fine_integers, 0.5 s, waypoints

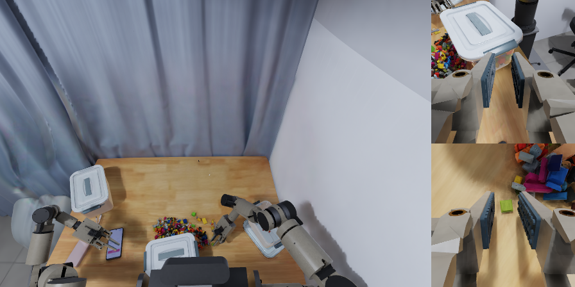R 342 -57 35, -28 45 -85, 85 53 0, 22. L 265 407 231, -30 -79 -54, -94 35 -1, 16. Camera -84 -34 1258, 70 -3 -71, -3 -100 2
34190,-5681,3504,-12755,-23032,-3693,2195,26476,40714,23055,12612,-18309,6988,1565

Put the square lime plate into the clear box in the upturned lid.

33964,-5278,1936,-12648,-23077,-3649,2300,26482,40709,23063,12613,-18309,6989,1590
